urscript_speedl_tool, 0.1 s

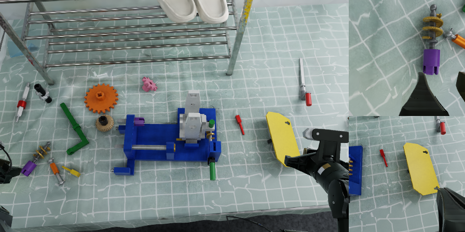R 321 689 225, 10 79 61, 99 -3 -13, 0. L -474 821 226, 28 92 26, 87 -13 -48, 43. Camera 899, -1 90 43, 100 1 0

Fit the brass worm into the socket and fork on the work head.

speedl(in_tool([0.000, 0.000, 0.000, 0.00, 0.00, 0.00]), a=5) # right
rq_move(255) # right
speedl(in_tool([0.000, 0.000, 0.000, 0.00, 0.00, 0.00]), a=5) # left
rq_move(139) # left
